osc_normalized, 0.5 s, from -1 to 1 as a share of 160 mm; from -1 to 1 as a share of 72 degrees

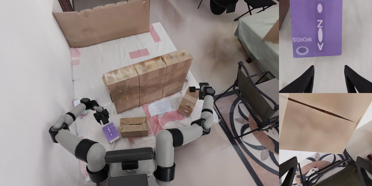R 515 -584 153, 29 -18 -94, 92 -21 32, 90. L 359 217 113, -36 -3 -93, -42 90 14, 45. Camera -116 -43 1228, 54 -3 -84, -9 -100 -2

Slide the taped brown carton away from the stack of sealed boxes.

[0.013, -0.008, -0.174, -0.007, -0.013, 0.011, -0.99, 0.000, 0.000, 0.000, 0.000, 0.000, 0.000, 0.00]
